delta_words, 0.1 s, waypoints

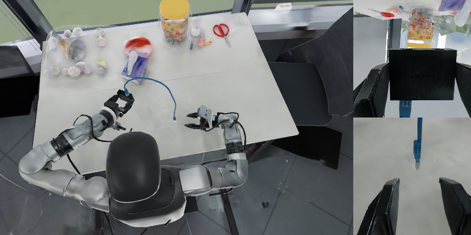R 40 797 339, -91 38 20, 22 2 98, 36. L -203 692 386, 41 38 83, -91 8 41, 56. Camera 900, -1 91 40, 100 1 0

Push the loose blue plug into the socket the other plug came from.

R right 1 tipnear 1 open 1 L down 3 near 1 tipaway 0 close 41
